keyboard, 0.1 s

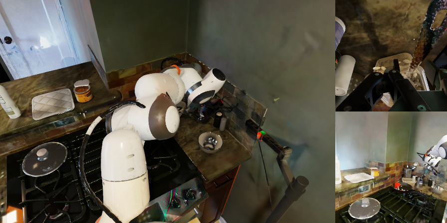R 111 786 881, -30 91 30, -71 0 -70, 43. Camera 893, 0 66 75, 100 1 0

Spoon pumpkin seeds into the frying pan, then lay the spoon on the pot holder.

> f1 x39
